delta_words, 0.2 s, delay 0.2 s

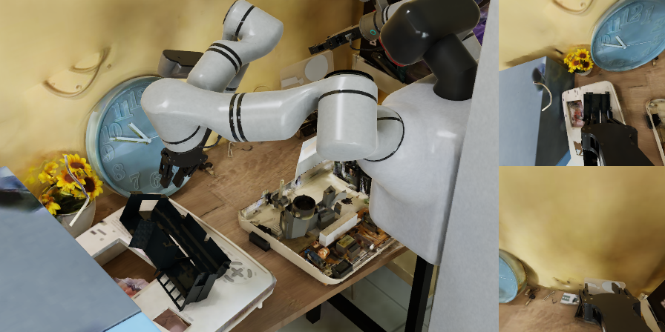R 169 893 1633, -61 58 55, 67 1 74, 64. L -135 894 1143, -42 90 -8, 72 39 57, 24. Camera 1116, 0 60 80, 100 0 0

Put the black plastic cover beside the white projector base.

L right 5 down 9 near 37 tipnear 6 ccw 2
